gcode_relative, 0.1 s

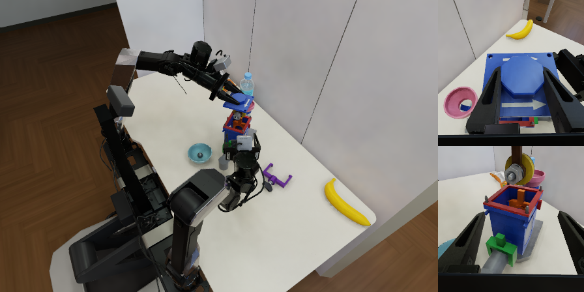R 355 -111 179, 52 85 2, 85 -52 1, 90. L 388 -36 281, 52 -79 -33, -82 -57 7, 46. Camera -15 -563 831, 34 54 -77, 85 -53 0

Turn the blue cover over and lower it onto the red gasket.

T1 G91 G1 X0.0 Y0.0 Z0.0 A0.0 B0.0 C0.0 S90.4
T2 G91 G1 X-0.6 Y0.1 Z-4.4 A0.9 B-0.5 C-0.4 S0.6
